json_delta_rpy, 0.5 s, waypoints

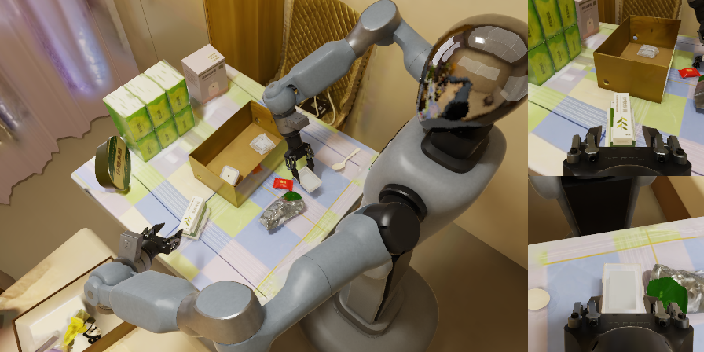R 319 -7 76, -52 11 -85, 21 98 0, 56. L 474 435 165, 31 -71 -63, -92 -40 0, 58. Camera -27 612 1170, 35 -41 -84, -76 -66 0

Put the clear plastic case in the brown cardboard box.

{"right": {"position": {"x": 78.8, "y": 13.8, "z": 110.4}, "rotation": {"roll": 1.9, "pitch": -1.0, "yaw": -28.1}, "grip": 0.50}, "left": {"rotation": {"roll": -0.1, "pitch": -0.1, "yaw": 0.0}, "grip": 0.57}}
